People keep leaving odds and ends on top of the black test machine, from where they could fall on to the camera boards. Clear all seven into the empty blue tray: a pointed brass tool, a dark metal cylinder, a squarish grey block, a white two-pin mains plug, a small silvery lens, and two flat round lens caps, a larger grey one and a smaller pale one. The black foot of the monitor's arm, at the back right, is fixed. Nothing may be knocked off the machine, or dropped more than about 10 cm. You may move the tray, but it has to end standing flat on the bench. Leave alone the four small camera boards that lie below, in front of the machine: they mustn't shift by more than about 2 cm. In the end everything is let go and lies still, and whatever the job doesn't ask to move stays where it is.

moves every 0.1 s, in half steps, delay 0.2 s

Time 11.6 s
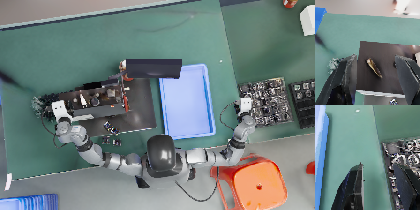C579 R594970344495565576600500506035e579953274 L396905330481555581597499524044e429905274

hold
hold
hold
L499514504
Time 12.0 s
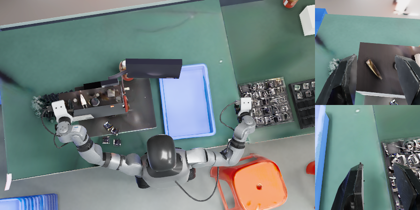C579 R594970344495565576600500506035e579953274 L396905330481555581597500523044e428905274

L499528506
L502538509502504499500
L505536505506504499500
L507528504506504499500
L510516502506504499500
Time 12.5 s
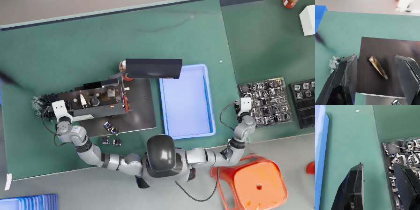C579 R594970344495565576600500506035e579953274 L394911331480556580597500524044e426909273

L512506503505504497500
L506506499
L504506499499500496460
L501506496499500498460
